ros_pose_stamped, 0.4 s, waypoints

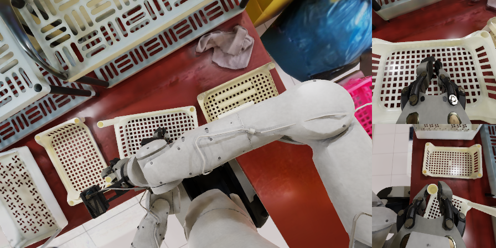R 298 222 173, 1 79 -62, 100 -2 0, 20. L 342 41 37, 78 -32 -54, -38 -92 -1, 0. Camera 384 -79 733, -9 4 -100, -46 -89 0
right_pose: {position: {x: 0.2985, y: 0.2221, z: 0.1729}, orientation: {x: -0.643, y: -0.629, z: -0.311, w: 0.307}}
right_gripper: {position: 0.0204}
left_pose: {position: {x: 0.3422, y: 0.0410, z: 0.0371}, orientation: {x: 0.860, y: -0.172, z: 0.471, w: 0.091}}
left_gripper: {position: 0.0000}

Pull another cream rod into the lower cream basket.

right_pose: {position: {x: 0.3002, y: 0.2228, z: 0.2048}, orientation: {x: -0.641, y: -0.629, z: -0.315, w: 0.307}}
right_gripper: {position: 0.0005}
left_pose: {position: {x: 0.3391, y: 0.0447, z: 0.0283}, orientation: {x: 0.866, y: -0.173, z: 0.460, w: 0.088}}
